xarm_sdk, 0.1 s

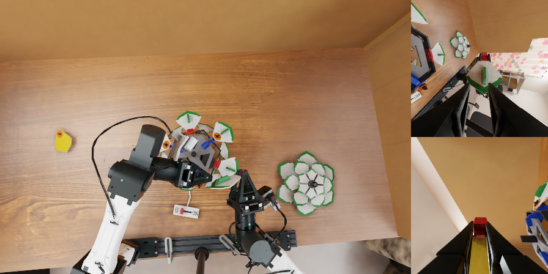R 255 -140 329, 98 1 22, 20 35 -91, 19. L 260 -35 358, -20 -90 -40, -18 -37 91, 30. Camera 271 -28 1115, 12 -2 -99, -4 -100 1
right.set_servo_cartesian([254.9, -140.3, 329.3, -76.6, 20.1, -84.5])
right.set_gripper_position(169)
left.set_servo_cartesian([259.9, -34.6, 358.3, 113.6, -5.1, -14.5])
left.set_gripper_position(265)

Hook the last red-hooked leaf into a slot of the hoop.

right.set_servo_cartesian([251.2, -137.5, 323.6, -76.4, 19.1, -82.9])
right.set_gripper_position(0)
left.set_servo_cartesian([256.8, -33.7, 362.1, 112.9, -5.4, -14.5])
left.set_gripper_position(257)
